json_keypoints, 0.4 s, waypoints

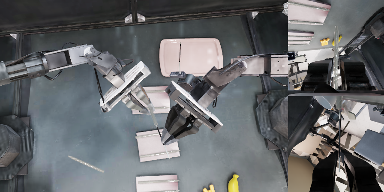R -76 -38 308, -54 72 -43, -46 -69 -56, 2. L 23 -11 209, -51 -61 -60, 50 -78 38, 7. Camera -184 14 937, 32 -2 -95, -10 -100 -1
{"right": {"points": [-11.1, -124.1, 359.7, -71.1, -30.1, 314.0, -81.3, -45.3, 301.5]}, "left": {"points": [84.1, 62.6, 281.9, 29.9, -21.8, 214.6, 16.3, -0.4, 204.3]}}

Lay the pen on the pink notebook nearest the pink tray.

{"right": {"points": [-8.1, -124.1, 355.4, -68.2, -30.5, 309.2, -77.5, -44.1, 297.9]}, "left": {"points": [83.8, 62.9, 282.7, 27.7, -18.7, 214.0, 17.7, -3.0, 206.5]}}
